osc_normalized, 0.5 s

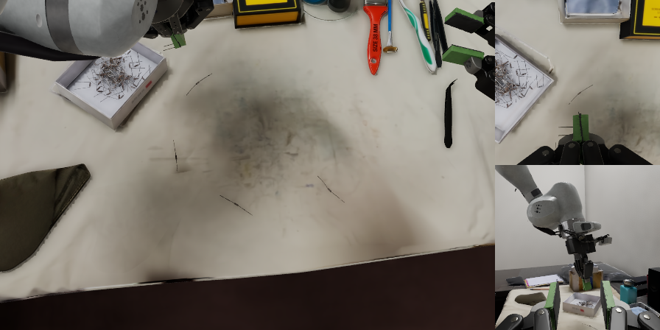R 410 -260 246, 16 95 28, 99 -17 0, 44. L 488 76 129, 19 -15 -97, 16 -97 18, 0. Camera -10 -3 841, 39 -2 -92, 0 -100 2

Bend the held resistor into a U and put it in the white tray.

[-0.002, -0.001, -0.002, -0.006, 0.004, 0.000, -0.01, 0.082, 0.323, -0.173, 0.053, 0.083, 0.070, 1.00]
